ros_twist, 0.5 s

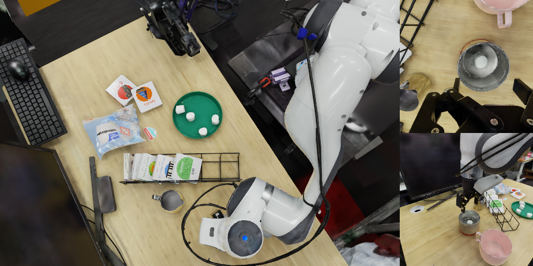R 610 211 144, 2 -1 -100, 4 100 -1, 87. Camera 653 136 1168, -16 -21 -96, -79 62 0

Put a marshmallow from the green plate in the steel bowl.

twist: {linear: {x: 0.000, y: 0.000, z: -0.001}, angular: {x: 0.00, y: 0.00, z: 0.01}}
gripper: {position: 0.088}
